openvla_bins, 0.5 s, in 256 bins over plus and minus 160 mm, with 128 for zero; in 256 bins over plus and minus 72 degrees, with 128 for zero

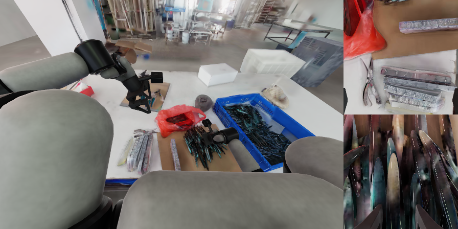R 211 155 738, -20 26 94, 94 -23 27, 28. L -97 -45 480, 38 61 69, 9 72 -68, 89. Base. Camera 676, 4 -69 -72

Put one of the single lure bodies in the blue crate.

126 130 129 128 127 128 81 128 128 128 128 128 128 254 128 128 128
